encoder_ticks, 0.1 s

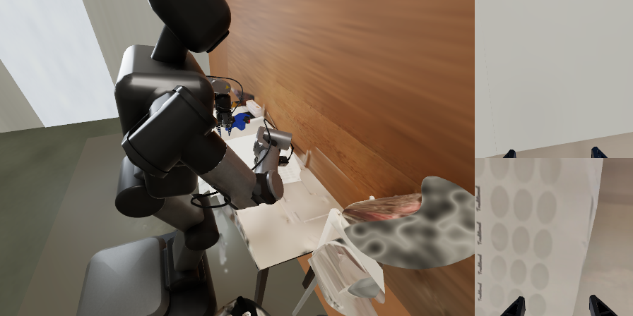R joints -44 -13 48 -83 140 -82 149, 309 65 57, 0 27 -96, 0 -96 -27, 39. L joints -3 67 -12 -84 -102 -73 7, 257 464 66, -1 -17 -99, -100 5 0, 44. Camera 0 -574 752, 24 74 -63, 95 -31 0
1551,1902,2597,1105,3642,1113,3738,39,2009,2813,1913,1095,889,1223,2128,44

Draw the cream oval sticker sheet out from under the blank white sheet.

1553,1900,2598,1112,3642,1120,3733,39,1998,2828,1873,1100,909,1252,2123,44
